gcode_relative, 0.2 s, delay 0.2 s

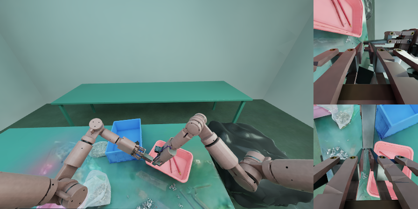R 383 23 212, 12 46 -88, 96 -26 0, 11. L 394 52 218, -24 -85 -47, -14 -45 88, 14. Base. Camera 51 0 786, 85 2 -53, 1 -100 -2

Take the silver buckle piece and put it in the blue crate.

T1 G91 G1 X0.0 Y0.0 Z0.0 A0.0 B0.0 C0.0 S4.7
T2 G91 G1 X0.0 Y0.5 Z-0.6 A0.1 B-0.1 C0.0 S1.5
